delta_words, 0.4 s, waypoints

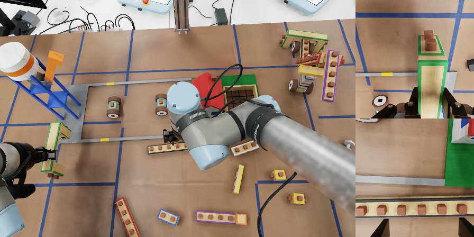R -12 762 252, 0 100 0, 100 0 10, 83. L -426 656 186, -4 94 34, -100 -3 -4, 31. Camera 828, -5 91 41, 100 5 0

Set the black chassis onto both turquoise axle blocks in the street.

R down 45 away 1 tipaway 0 open 1 L right 0 close 31
